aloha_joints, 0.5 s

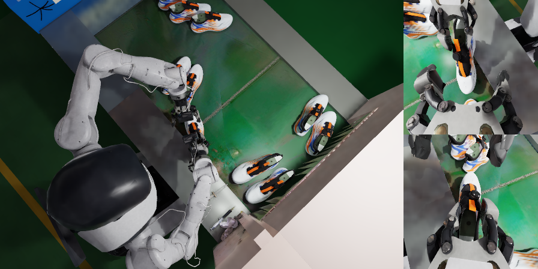R joints -71 -72 55 -107 -67 -36 50, 375 66 155, 28 78 -56, 96 -25 13, 45. L joints -4 -38 24 -88 68 -53 28, 368 142 187, -22 -71 -67, -93 37 -9, 120. Camera 285 -123 1382, 10 15 -98, 84 -54 0
[-0.070, -0.659, 0.411, -1.528, 1.182, -0.928, 0.483, 1.00, -1.231, -1.263, 0.952, -1.866, -1.177, -0.630, 0.869, 0.37]

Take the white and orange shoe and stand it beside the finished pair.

[-0.129, -0.711, 0.538, -1.515, 1.153, -0.853, 0.512, 1.00, -1.278, -1.209, 0.941, -1.948, -1.166, -0.619, 0.852, 0.00]
